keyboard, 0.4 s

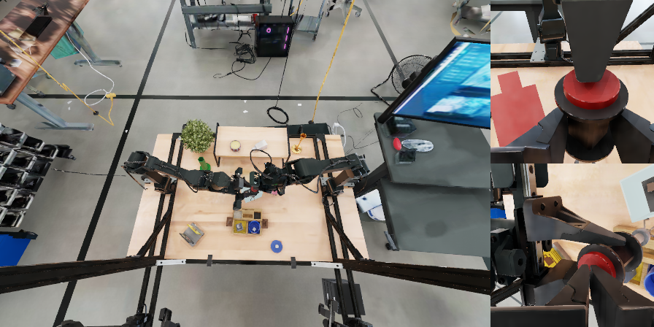R 42 752 232, -63 77 3, 77 63 -3, 0. L 34 793 231, 93 36 -3, -2 -1 -100, 25. Camera 1037, 0 91 42, 100 0 0

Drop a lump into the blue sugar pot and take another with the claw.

R> r3 w7 L> a1 r3 w8 x15
